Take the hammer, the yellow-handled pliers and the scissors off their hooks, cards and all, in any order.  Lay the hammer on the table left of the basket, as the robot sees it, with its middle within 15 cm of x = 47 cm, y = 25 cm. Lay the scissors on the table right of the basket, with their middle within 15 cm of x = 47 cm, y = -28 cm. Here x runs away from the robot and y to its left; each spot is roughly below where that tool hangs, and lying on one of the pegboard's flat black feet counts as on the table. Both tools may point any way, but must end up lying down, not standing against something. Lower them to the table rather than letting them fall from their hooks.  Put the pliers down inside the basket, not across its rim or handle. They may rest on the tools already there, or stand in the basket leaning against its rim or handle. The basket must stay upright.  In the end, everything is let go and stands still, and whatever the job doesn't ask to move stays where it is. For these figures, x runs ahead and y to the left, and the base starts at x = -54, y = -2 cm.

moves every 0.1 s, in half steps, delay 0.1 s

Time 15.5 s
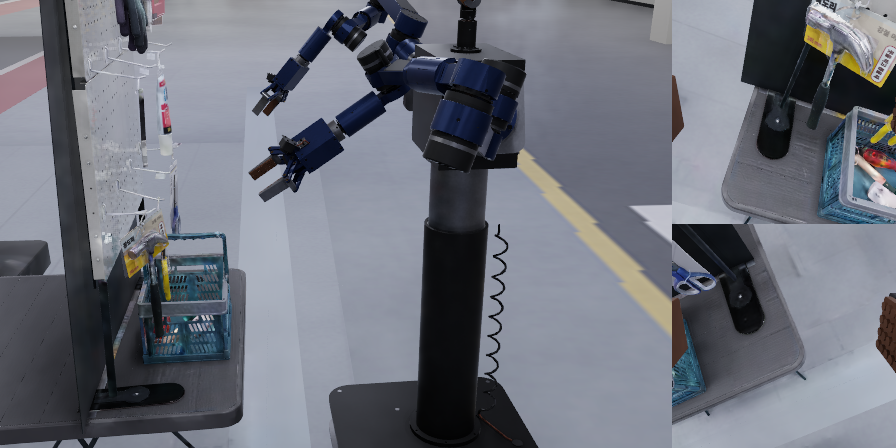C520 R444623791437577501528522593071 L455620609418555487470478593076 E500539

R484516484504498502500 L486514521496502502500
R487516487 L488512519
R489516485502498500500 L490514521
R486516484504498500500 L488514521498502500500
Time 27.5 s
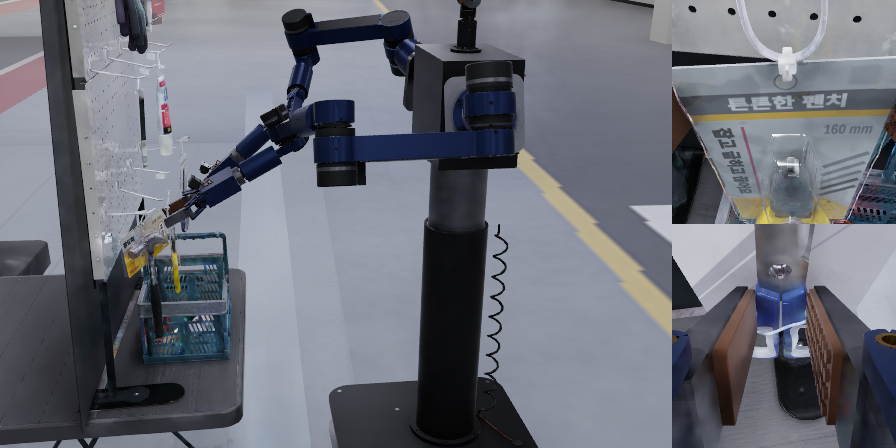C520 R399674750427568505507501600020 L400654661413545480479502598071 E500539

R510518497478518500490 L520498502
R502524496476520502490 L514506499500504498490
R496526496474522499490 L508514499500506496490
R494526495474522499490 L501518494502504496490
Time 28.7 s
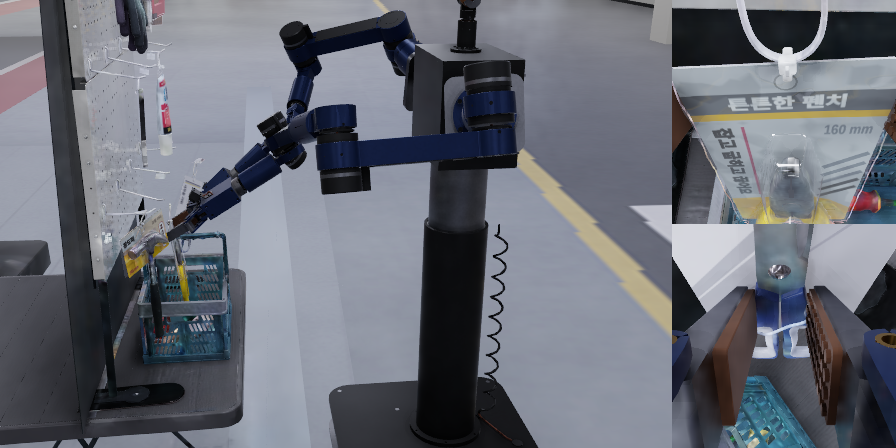C520 R398688747428569500551553567020 L401662660416553491489501599071 E500539

R494524495474522499490 L492520495500504496490
R494526495474522499490 L492520495502504496490
R495526493474522497490 L493518493502504496490
R495526493474522497490 L492520495501502494490
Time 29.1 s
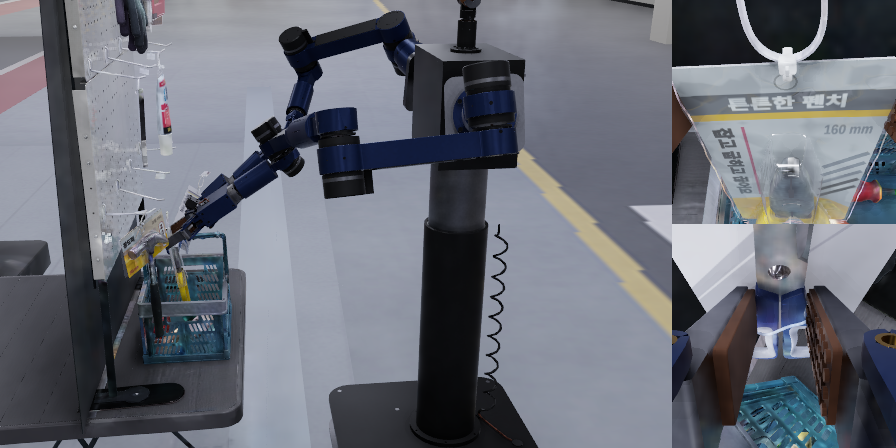C520 R396694746428570498562565545020 L400666660417556495493500600071 E500539

R492524495474522499490 L492520495501502494490
R494524495474522497490 L492518495
R495526493474522497490 L492518497500502496490
R493526493474524497490 L492520497501502494490
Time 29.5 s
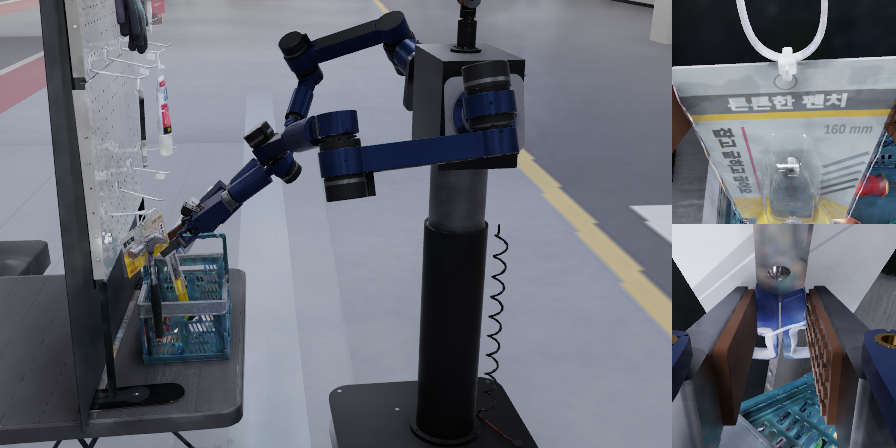C520 R395699744429570496568571519020 L398671659419558496495500600071 E500539

R494526495474524497490 L492518497502502496490
R495524493472522497490 L492518497502502496490
R495526493472522497490 L492520497500500496490
R494526495474524497490 L490518497500498496490
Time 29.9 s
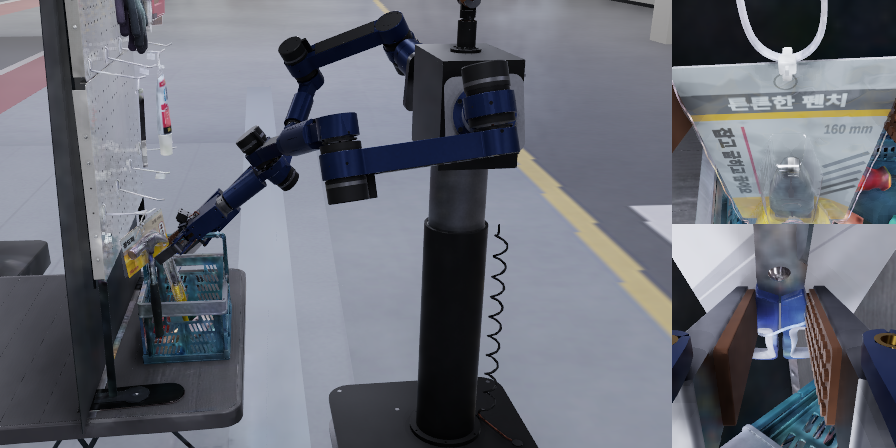C520 R393704743429570493571570490020 L396675658421561498496499600071 E500539

R494526495474522497490 L490518499503500494490
R495524493474522497490 L490518499
R494524495474522495490 L492518499500498496490
R495526493474522495490 L492520499501500494490
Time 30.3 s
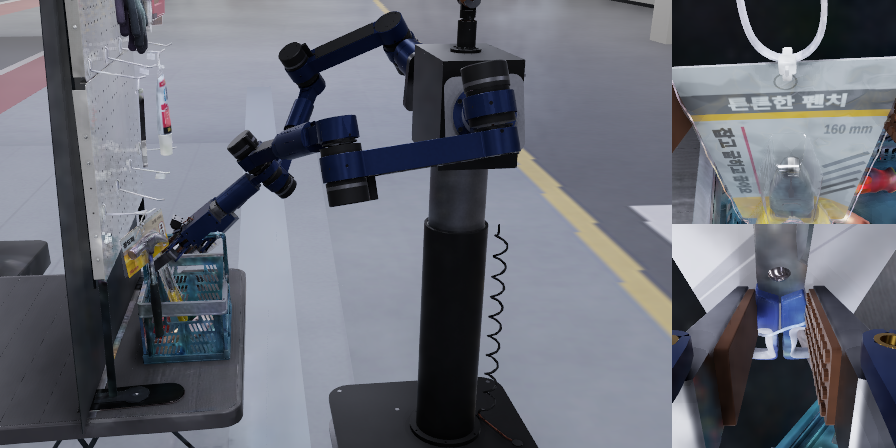C520 R392710742429570491568564463020 L394679657423564498496498600071 E500539

R494526495474524495490 L490520499
R495524493474522495490 L492520497502498496490
R493524493474522497490 L492518499503498494490
R495524493474524497490 L490518499
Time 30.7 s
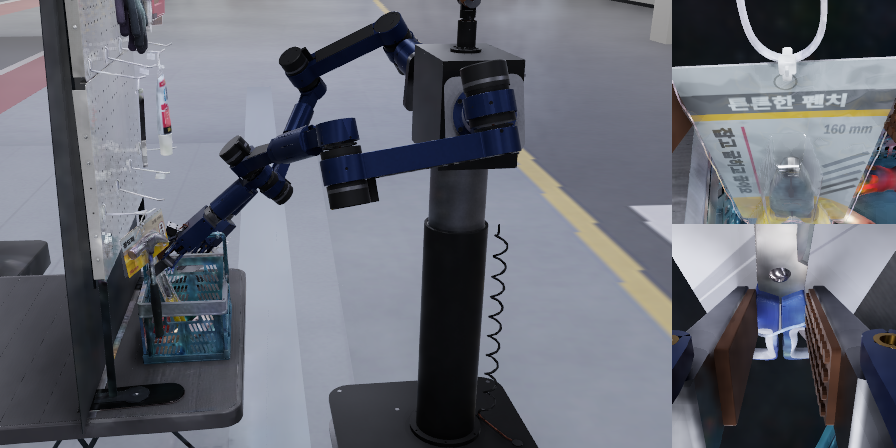C520 R390715740431571490561551440019 L392683657425566498496497600071 E500539

R497524494476522498490 L492518499500500496490
R498514496486512501490 L496512500
R498514498486510501490 L496510500
R494518495480516500490 L496512500500500496490
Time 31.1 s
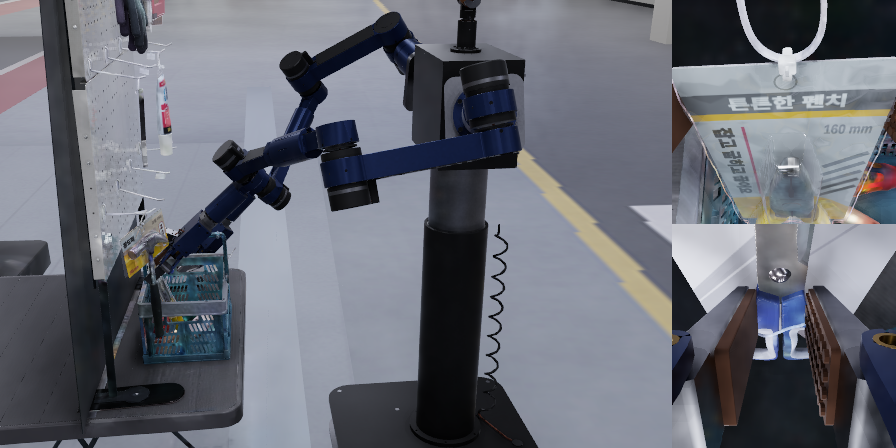C520 R389719739431572489553539425019 L390686657427568499495497600071 E500539

R496516498482514500490 L494510499
R496518498484512500490 L492512499
R496514498486514501490 L494512499502500498490
R498514496486512501490 L496512500
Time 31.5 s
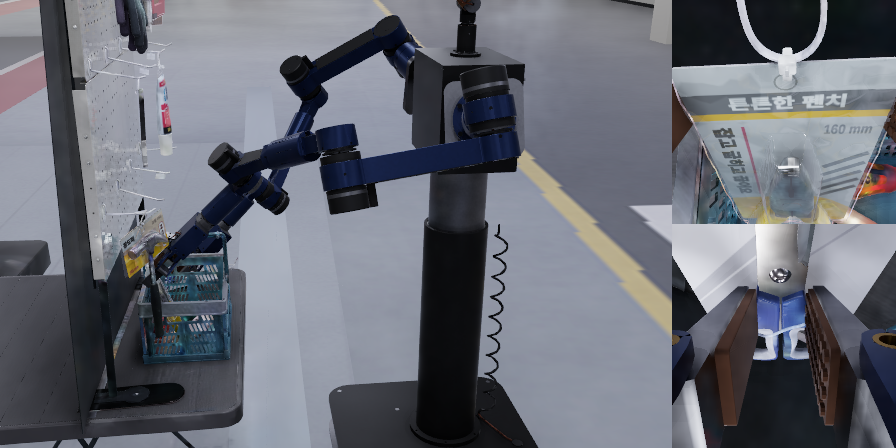C520 R388723739432572488544527415019 L389688657428570499495497600071 E500539

R498512496486510501490 L496510500500500498490
R498512500488508501490 L498508500
R498510498490508501490 L498508500500498498490
R498510498490508503490 L498508500
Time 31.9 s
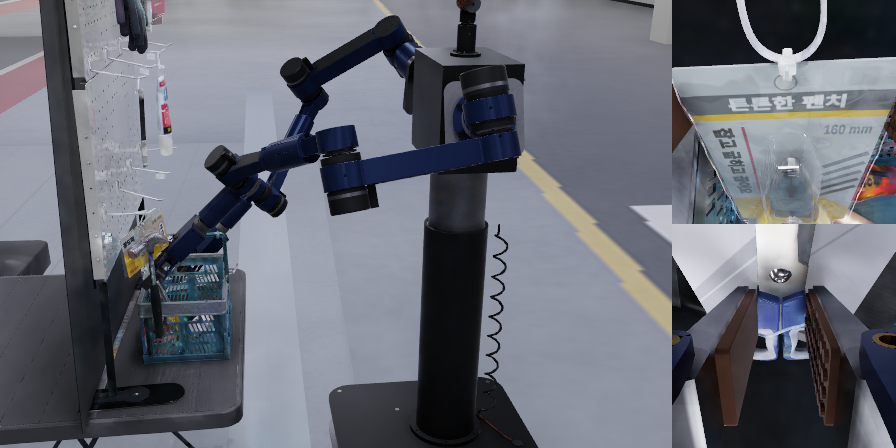C520 R388725738432572486538518409019 L388690656429570499495497600071 E500539

R498508496490506503490 L498508502500500498490
R498510498492506501490 L496508500
R498508500494506501490 L496504500
R500506500494504501490 L498504500
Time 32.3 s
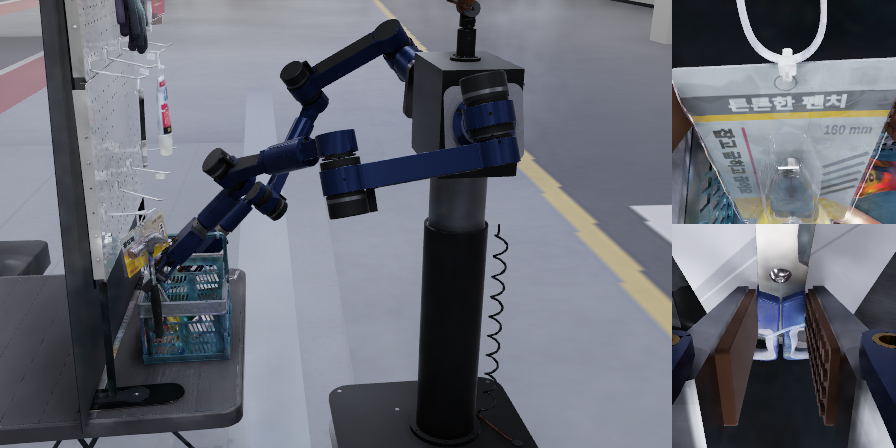C520 R388727738432572486533513406019 L388692656430572499495496600071 E500539

R500506500494504501490 L498504500502500498490
R498506500494504503490 L500506500
R498506498494504503490 L498504498
R498508500496504502490 L496506500
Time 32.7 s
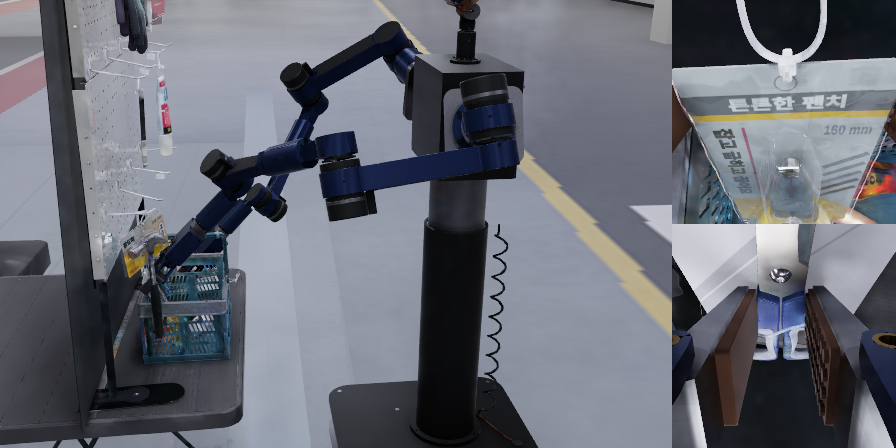C520 R388729737433572485530508405019 L387692656431572500495496600071 E500539

R500504500496504502490
R498504498494504501490 L500504502
R498506498494504501490 L498506500500500498490
R500506500494504501490 L498506500
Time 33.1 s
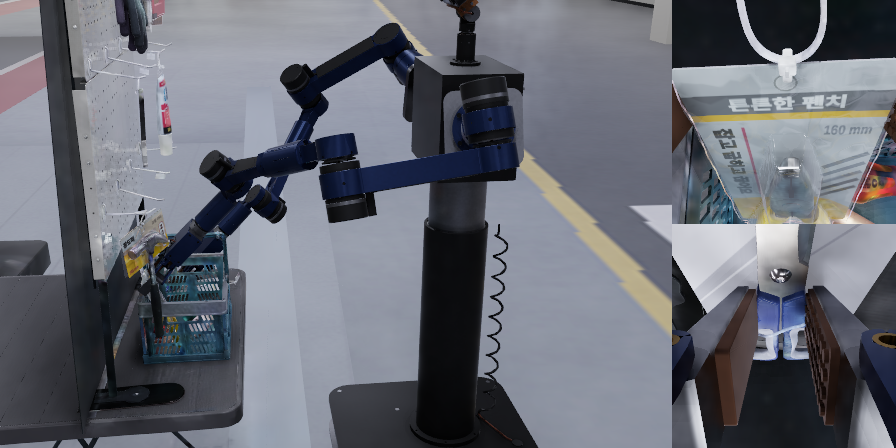C520 R387729738432572485526505404019 L387693656431572500495496600071 E500539

R500506500494504501490
R498506500496504504490 L500504500
R500506498496504504490 L500506500
R498506500 L498506500
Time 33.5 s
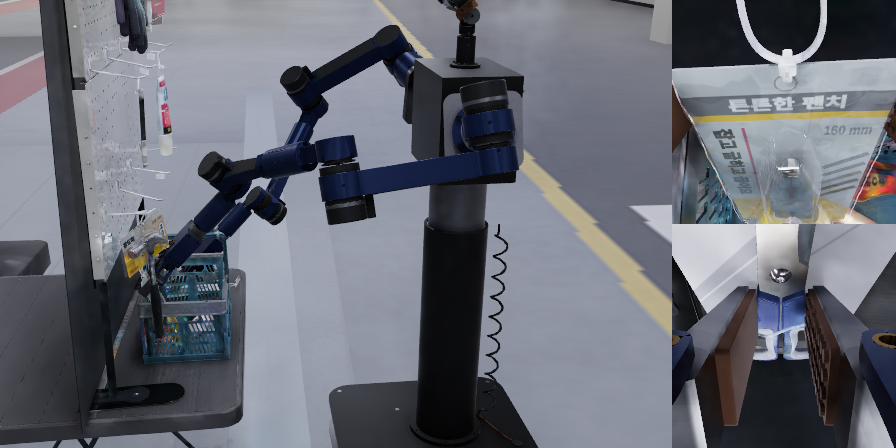C520 R387731737432572485524502403019 L387694656431573500495496600071 E500539

hold
hold
hold
hold
R500500500500500500525 L500500500500500498514
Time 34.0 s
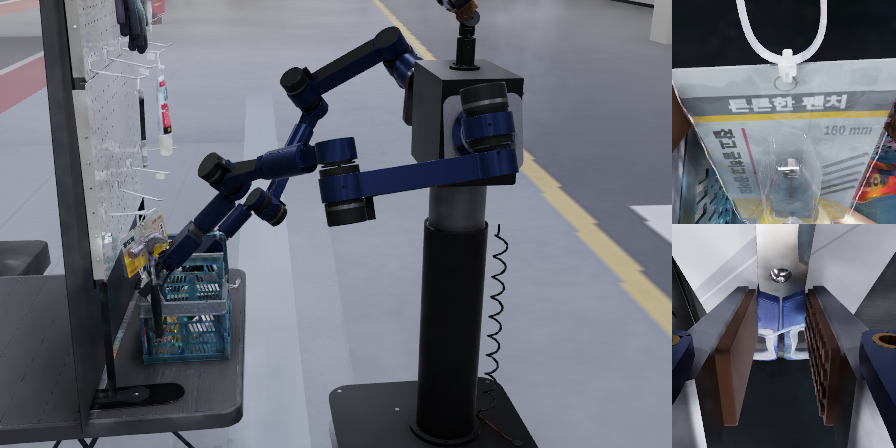C520 R387731737432572485523501403019 L387694656431573500495496600071 E500539

R500500500500500500525 L500500500500500498506
R500502500500500500519
hold
hold
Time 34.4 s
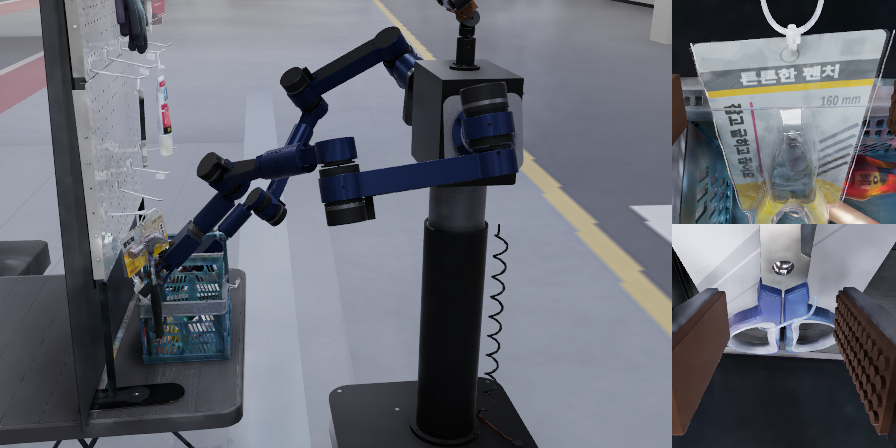C520 R387731737432572485523501403042 L387694656432573500495496600074 E500539

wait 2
R508494501 L510494501
R514486503 L518486502
R514482503 L520482500
R514482503 L520482500
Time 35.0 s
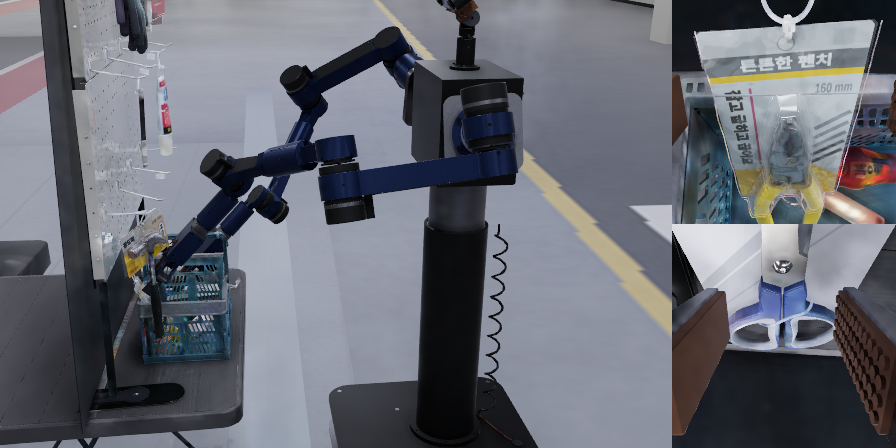C520 R389729737432572485523501403042 L389692657432573500495495600074 E500539

R514484503 L520482500
R514484505 L520482500
R514484505 L518482500
R508488503 L512488501
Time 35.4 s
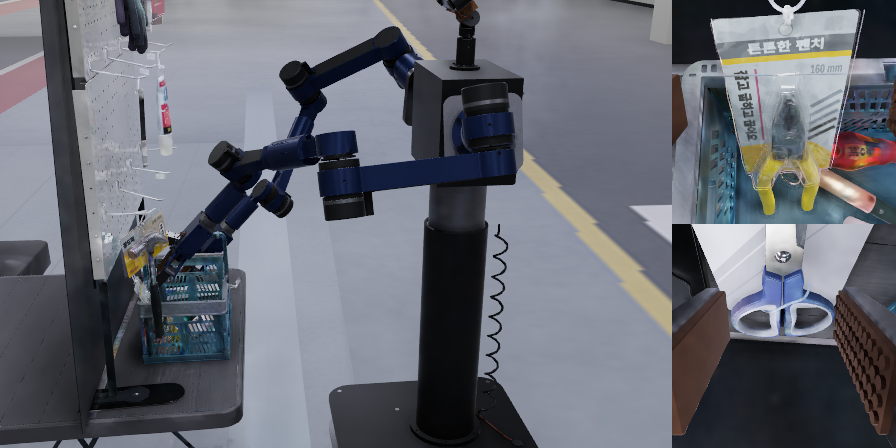C520 R392725738432572485523501403042 L394688657432573500495495600074 E500539

R510488503 L512488499
R514484503 L518484500
R514484503 L520484500
R514484505 L520484500
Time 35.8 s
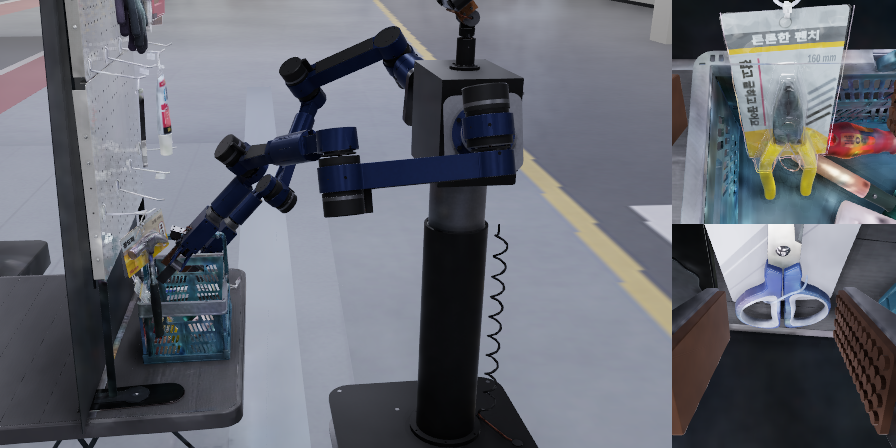C520 R395722738432572485523501403042 L398685657432573500495495600074 E500539

R514482503 L520482500
R514482503 L520482500
R514484503 L520482500
R510490503 L512488499
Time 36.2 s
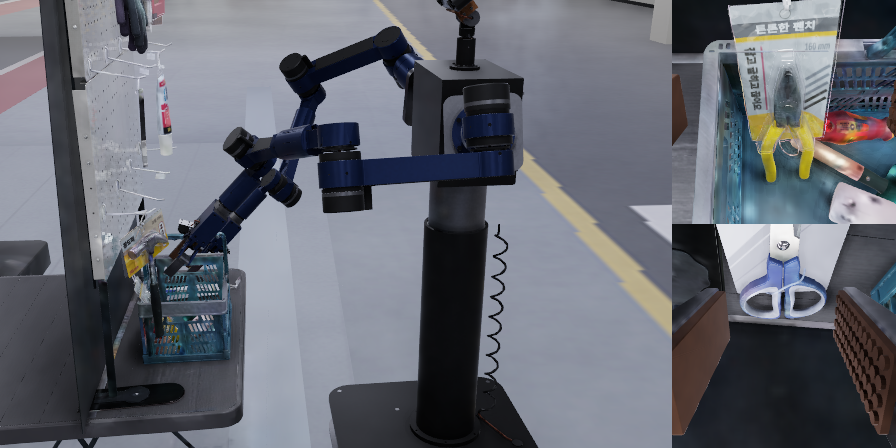C520 R398718739432572485523501403042 L402681657432573500495495600074 E500539

R504496502 L504496500
hold
hold
hold
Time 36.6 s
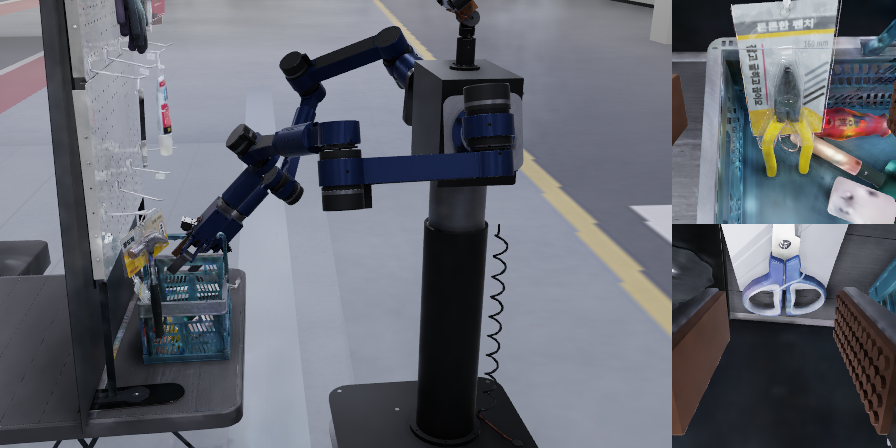C520 R399717740432572485523501403042 L403680657432573500495495600074 E500539

L505494490500502502494
L510488481502504502494
L510488477502502502495
L510486477500502502500
L512486479502504502500
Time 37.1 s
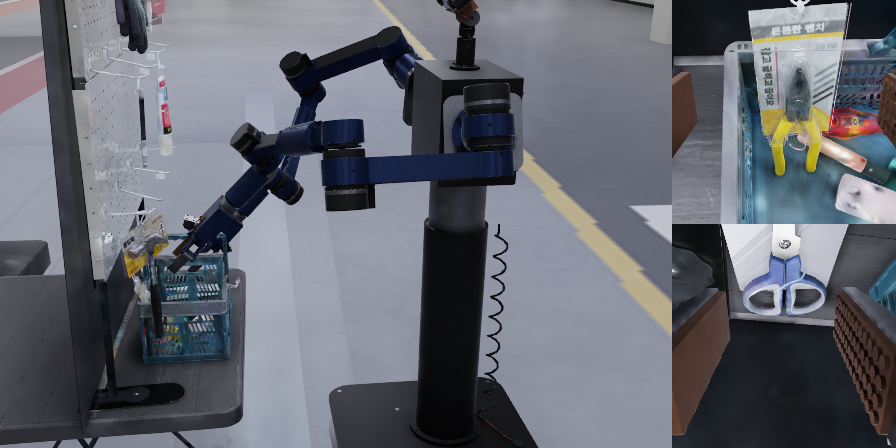C520 R399717740432572485523501403042 L405678654431572502497495600068 E500539

L510488479502504502500
L510488477500504502500
L510488481502504502500
L510488481502504502494
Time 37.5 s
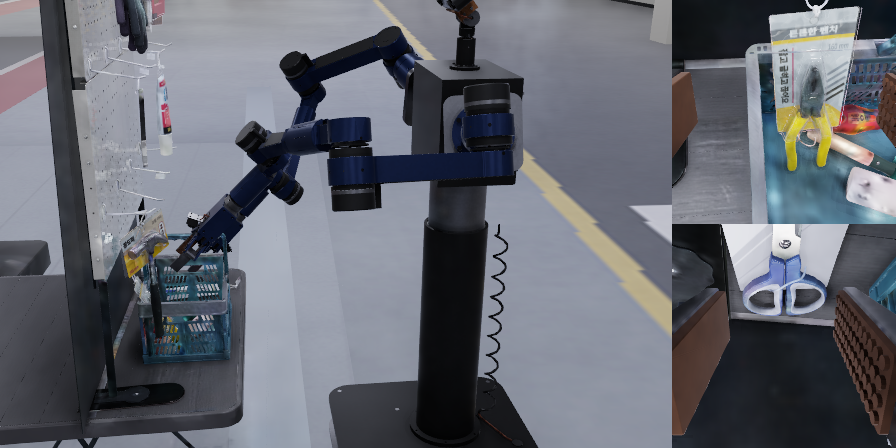C520 R399717740432572485523501403042 L408675649430571505500494600068 E500539

L510486477502504502494
L510486477502504502500
L510486477500502504500
L510486477500504504500
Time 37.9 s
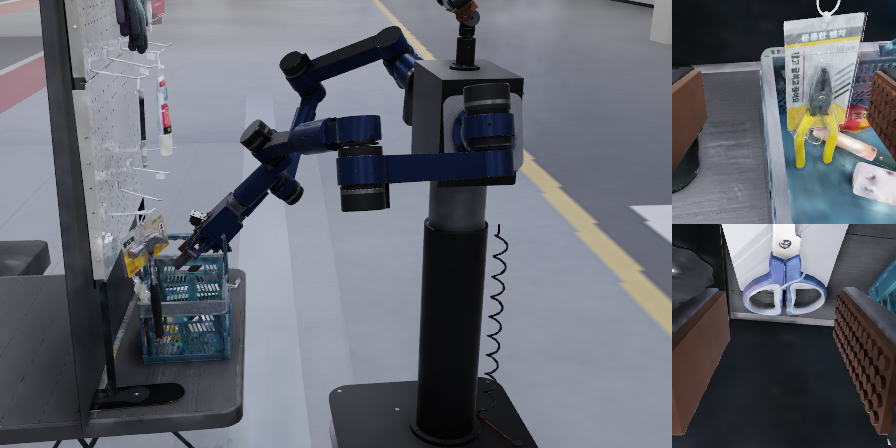C520 R399717740432572485523501403042 L410671645428569508504492600062 E500539

L510488481
L508488477502502502495
L506486479502504502495
L506486477502504502500
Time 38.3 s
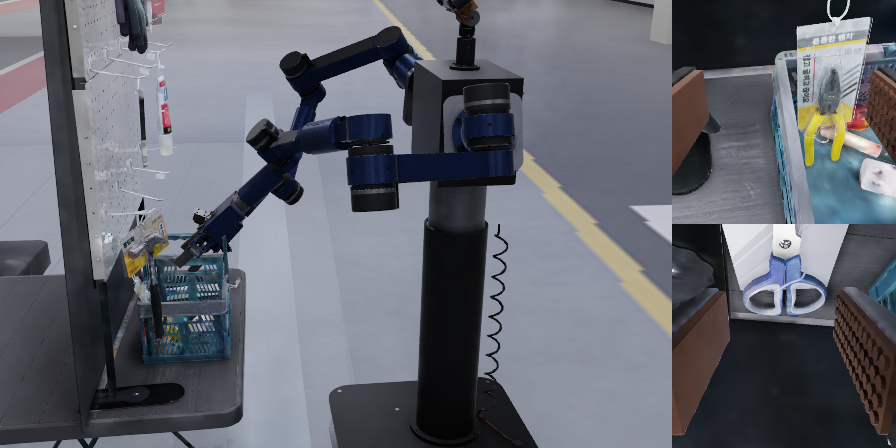C520 R399717740432572485523501403042 L412668641427568510507492599059 E500539

L508486477502504502500
L509486475502504502500
L506486477502504504500
L504488476502504504495
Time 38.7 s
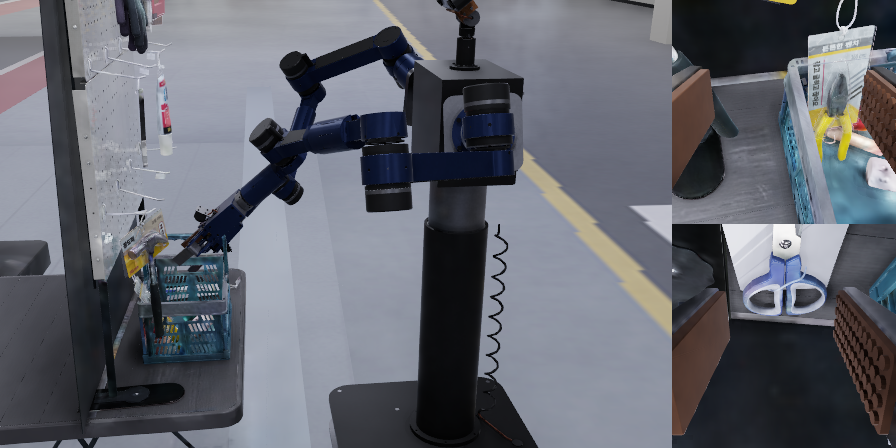C520 R399717740432572485523501403042 L414665636426566514510491599057 E500539

L504488476502504502495
L505486474502504502500
L504486476502504502500
L505486474500504502500
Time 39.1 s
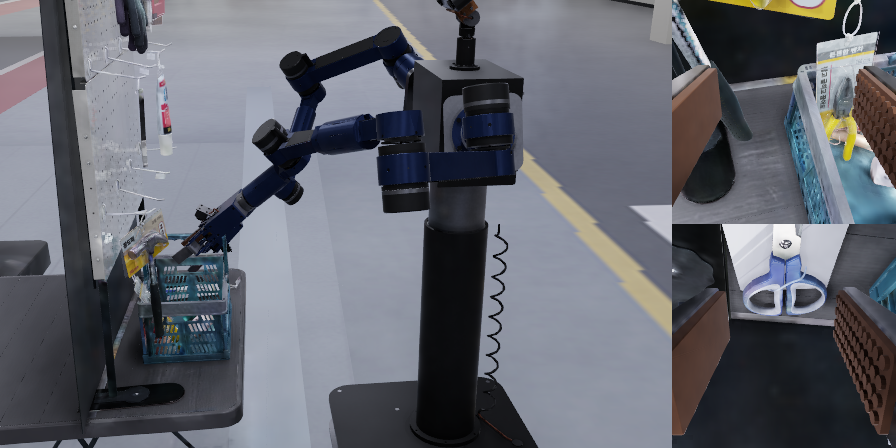C520 R399717740432572485523501403042 L415662631425564518514490598053 E500539

L502486476500504504500
L502486478502504504494
L502486476502506502494
L503486472502504502500
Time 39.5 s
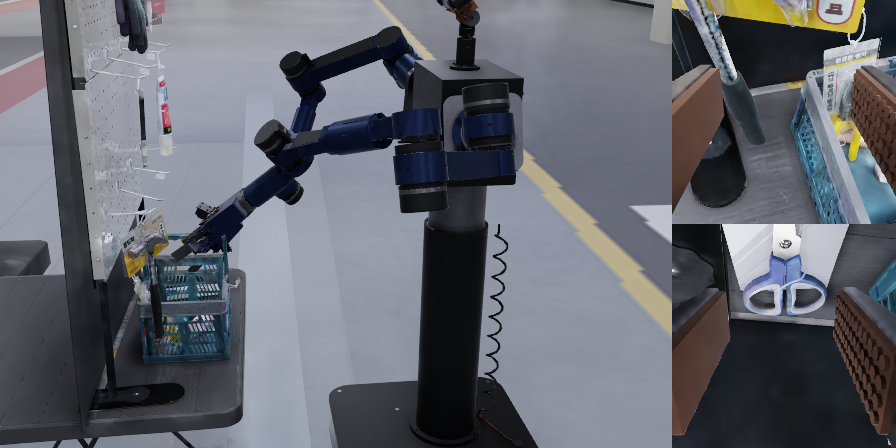C520 R399717740432572485523501403042 L415658627425562521519490598049 E500539

L503486472502504502500
L502486476502506504500
L501488474
L503488474502504502500
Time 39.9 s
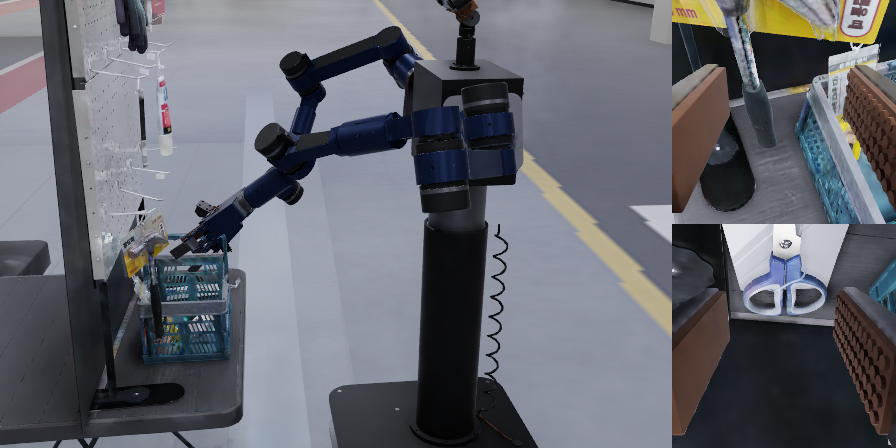C520 R399717740432572485523501403042 L416655622424560525523489597047 E500539

L502486478502504502500
L503488474502504502500
L502486476502506504500
L501486472502502504500
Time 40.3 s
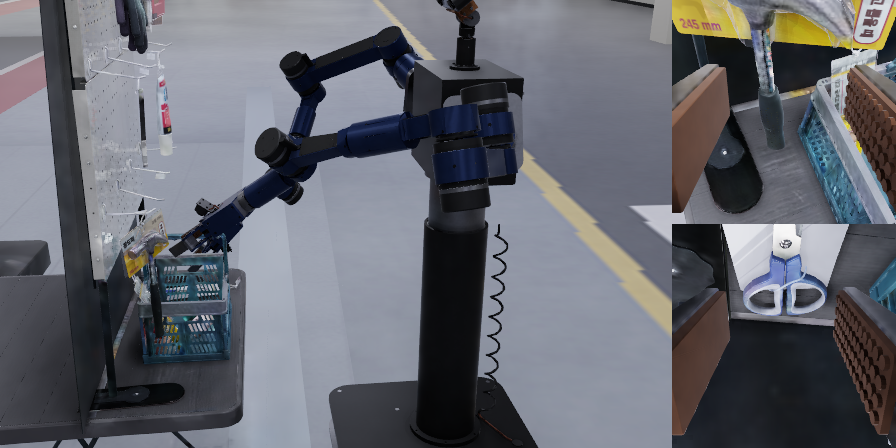C520 R399717740432572485523501403042 L417652618424558529528488595047 E500539

L502488476502502502500
L501494486
L501500494
hold
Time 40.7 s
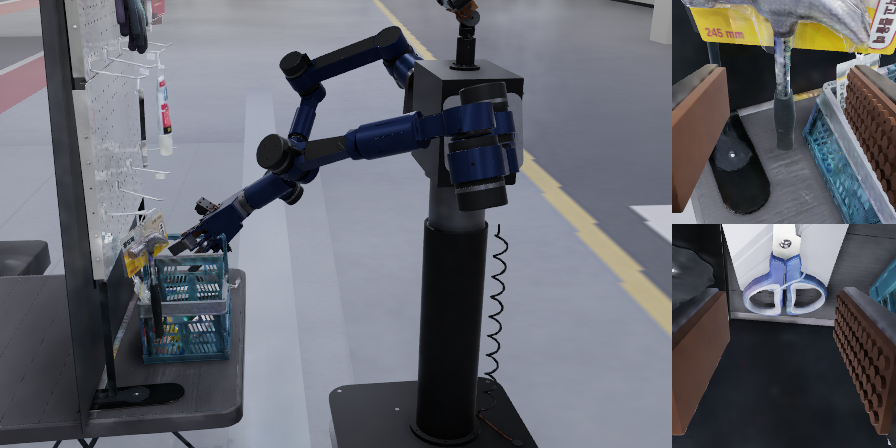C520 R399717740432572485523501403042 L417650614424557531529488595047 E500539

hold
L494512503
L487522505500502500500
L487524507
L489526507
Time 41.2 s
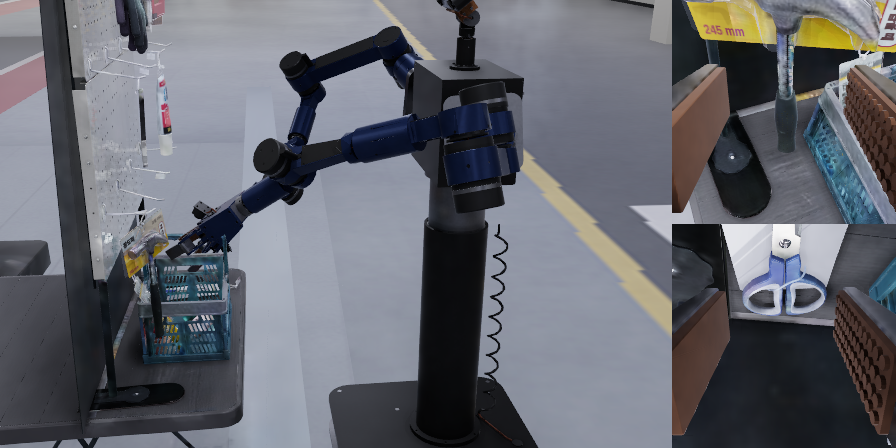C520 R399717740432572485523501403042 L416653614424557531530487595047 E500539

L489526509
L487524509500502500500
L487524507
L489524507
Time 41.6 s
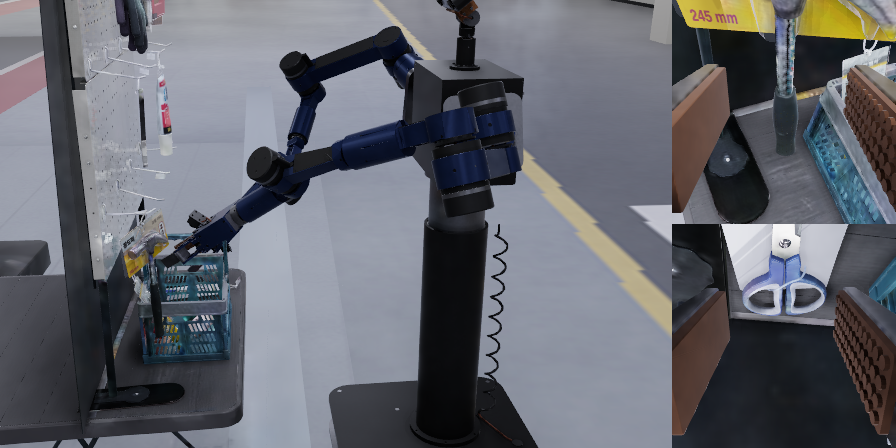C520 R399717740432572485523501403042 L413658616424557532530487595047 E500539

L489524507500502500500
L489524507
L494514503
L493512505
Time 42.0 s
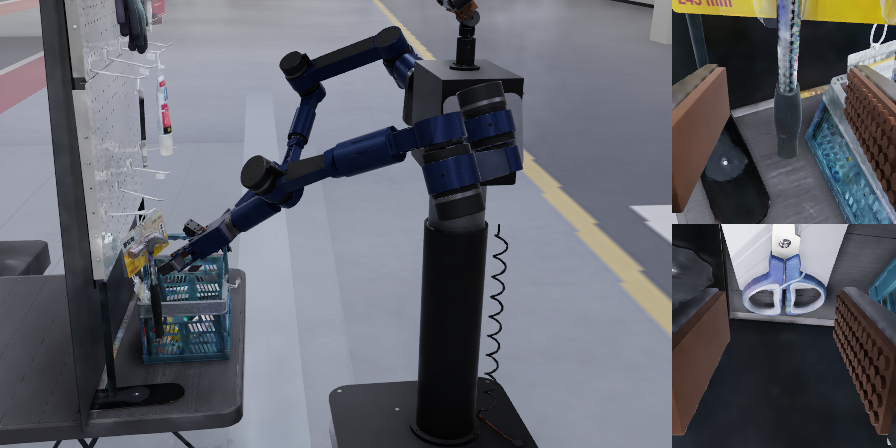C520 R399717740432572485523501403042 L411662617424557532531487594047 E500539

L487516505
L491512505
L491510507
L487512507
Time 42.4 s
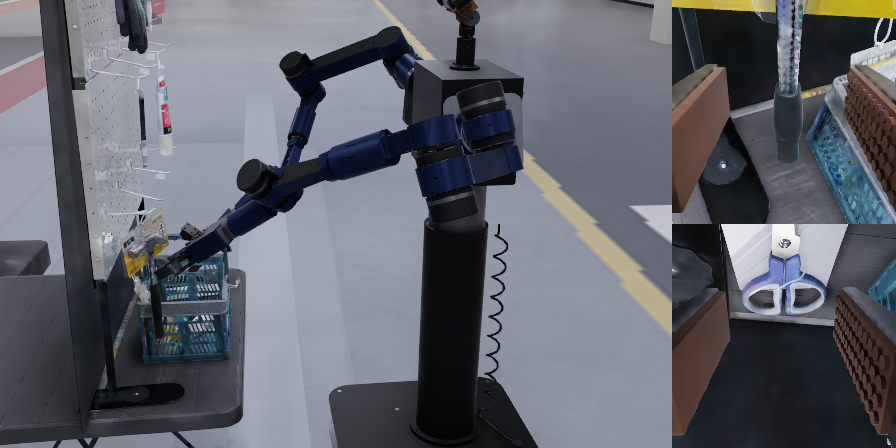C520 R399717739432572485523501403042 L408665618424557532531487594047 E500539

L487510507
L489510505
L491510505
L491508505
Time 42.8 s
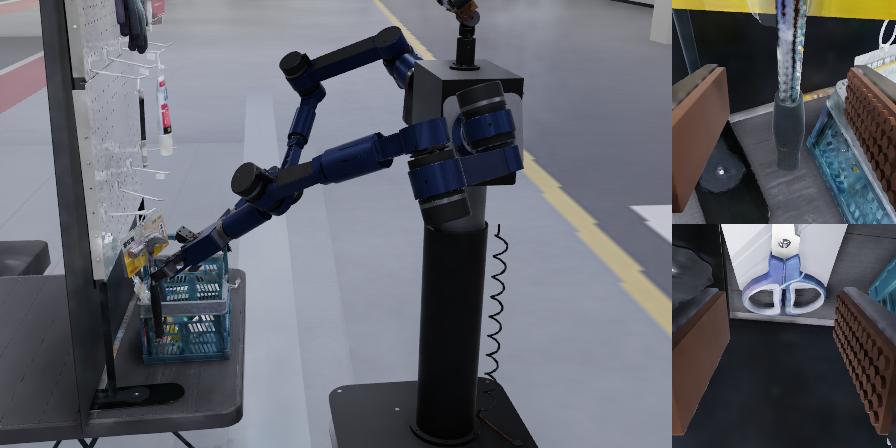C520 R399717739432572485523501403042 L406667619424557532531487594047 E500539

L494506503
L496504504
L496506504
L494506503
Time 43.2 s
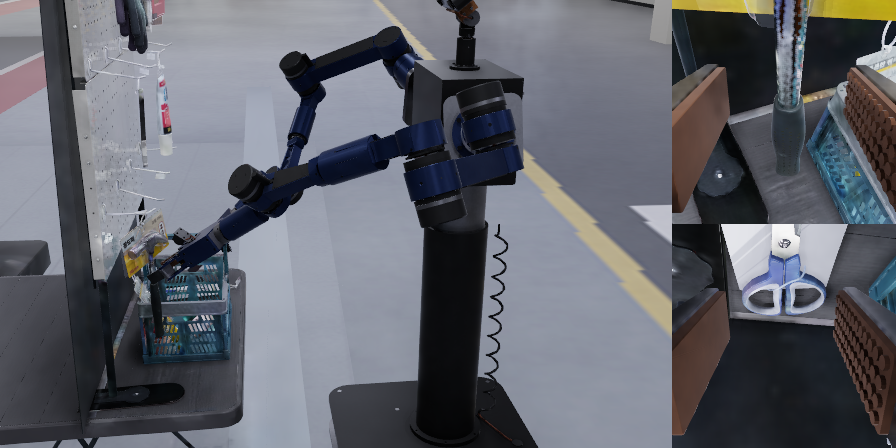C520 R399717739432572485523501403042 L404668619424557532531487594047 E500539

L494506503
L496504504
L498502502
L498502502502502500460
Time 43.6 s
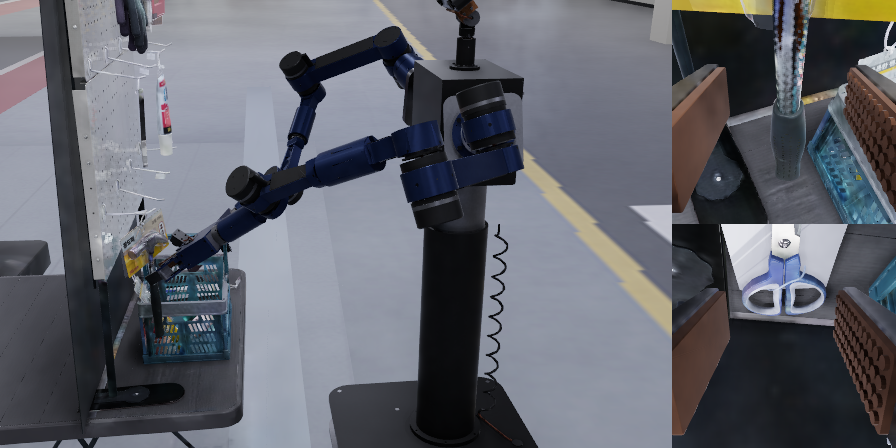C520 R399717739432572485523501403042 L403669620424557532531487594047 E500539

L500502502500502500460
L500502500500500498467
L500500500500500500486
L500502500500500500490
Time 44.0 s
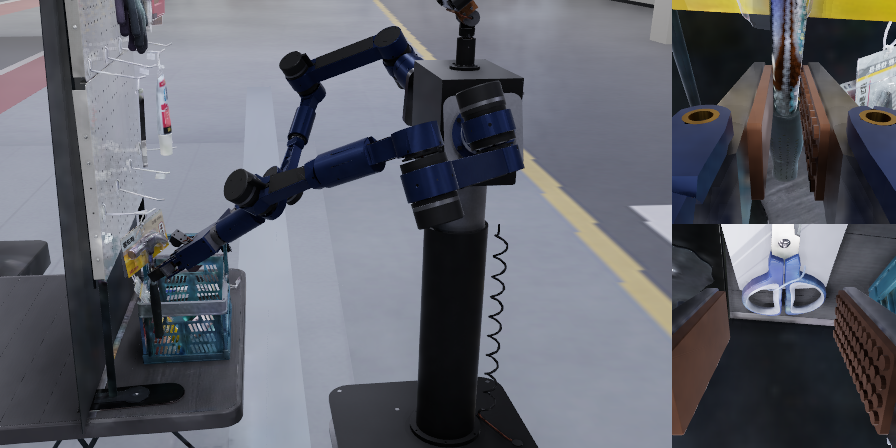C520 R399717739432572485523501403042 L403669620425557533532487594011 E500539

L500500502500500500490
L500500500500500500490
L500494500
L500490498
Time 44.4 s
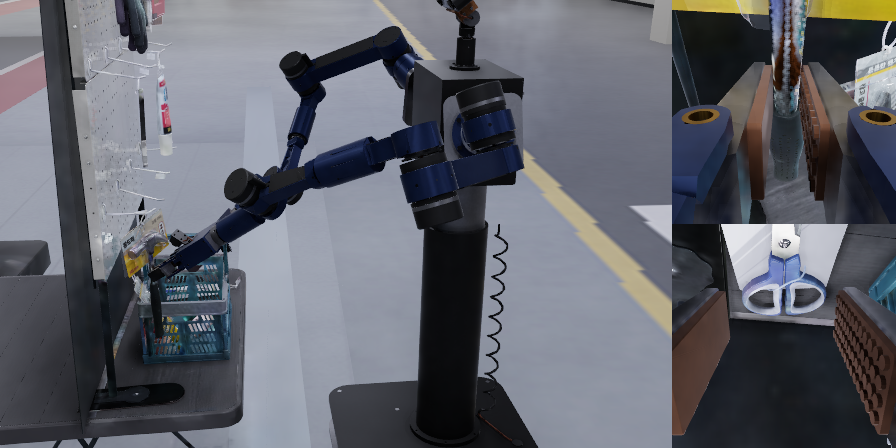C520 R399717739432572485523501403042 L403669620425557533532487594011 E500539

L500488500
L500486500
L500492500
hold
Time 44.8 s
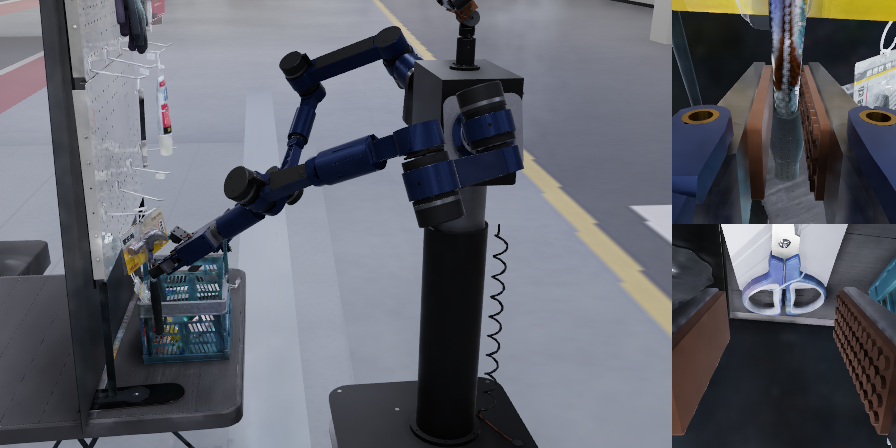C520 R399717739432572485523501403042 L403667620425557533532487594011 E500539

hold
hold
L510496501
L522492502
L526492503
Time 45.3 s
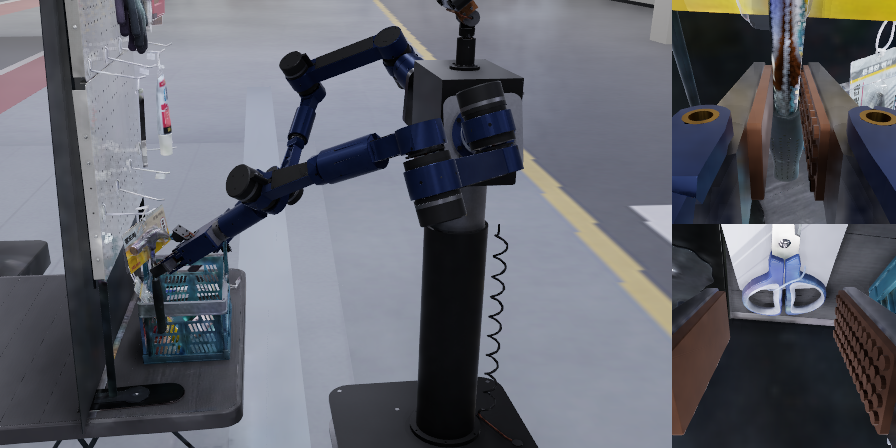C520 R399717739432572485523501403042 L405666620425557533531486594011 E500539

L524492502
L524494502
L526494503
L526496503
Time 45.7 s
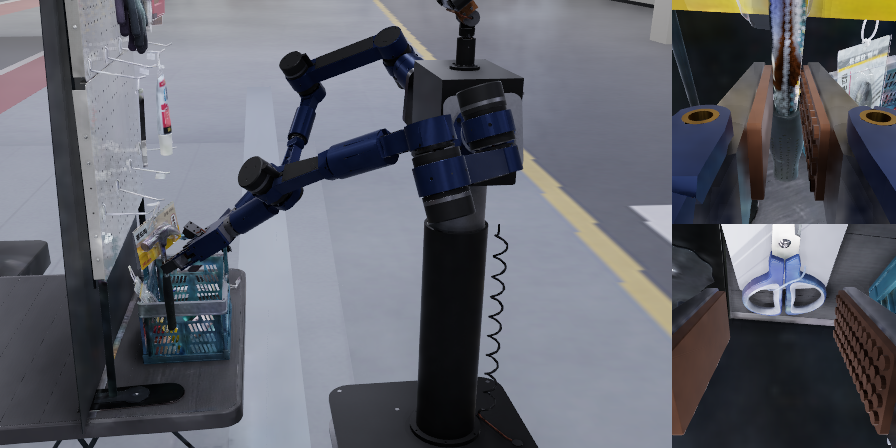C520 R399717740432572485523501403042 L411665621425557533531486594011 E500539

L526498503
L524502498502494498490
L524506496504490498490
L519514494508484497490
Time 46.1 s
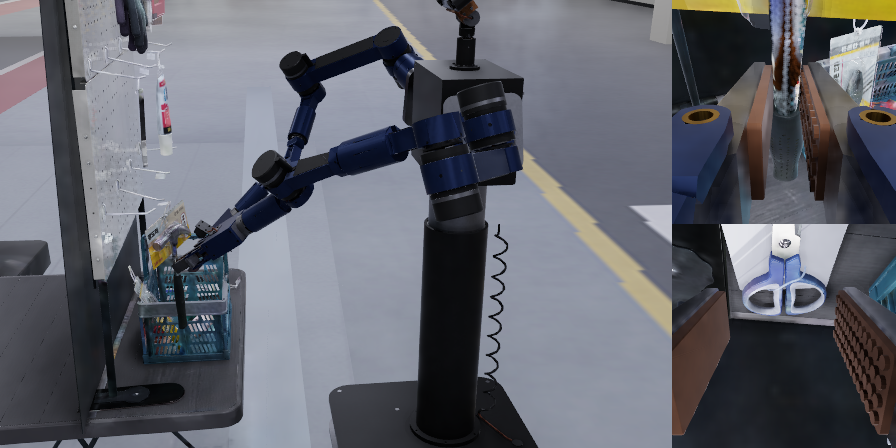C520 R399717740432572485523501403042 L416664621424557532528484595011 E500539

L513520489511478493490
L511522489513476493490
L511522491515474493490
L509524491515474491490
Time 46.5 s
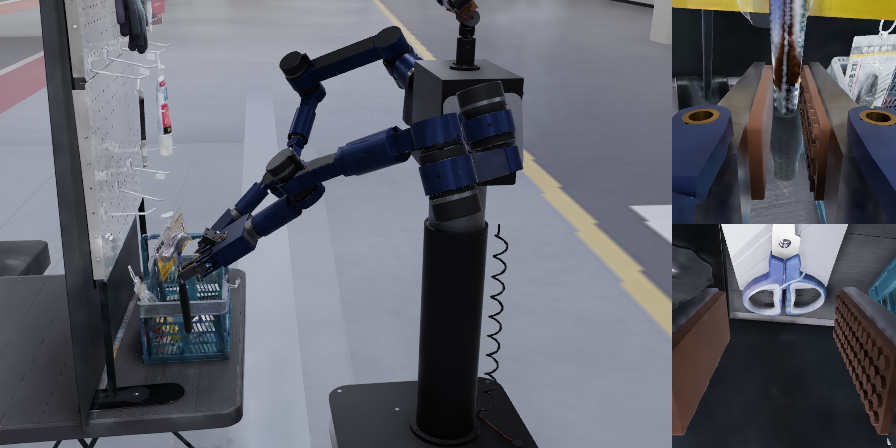C520 R399717740432572485523501403042 L419668618422558523509474596011 E500539

L507524491515474489490
L505524488517474488490
L503524490521472488490
L501522490521472488490
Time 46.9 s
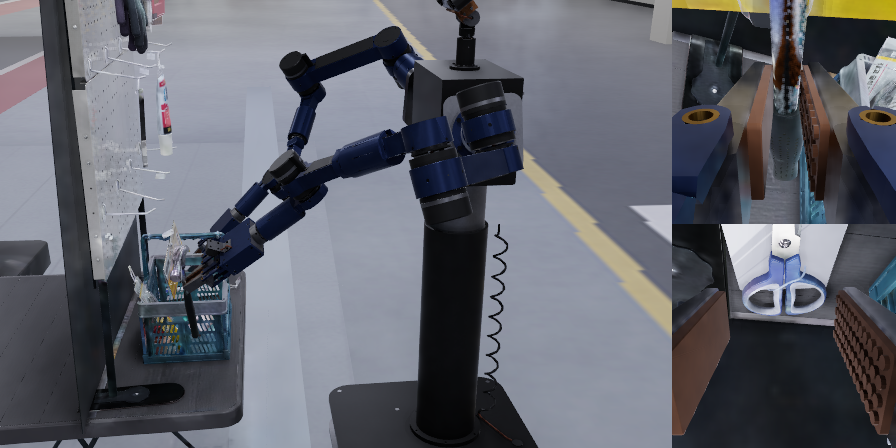C520 R399717740432572485523501403042 L421674615423562515486462591011 E500539

L501522492519474488490
L499522490522474486490
L499520492522474486490
L499520490521474488490
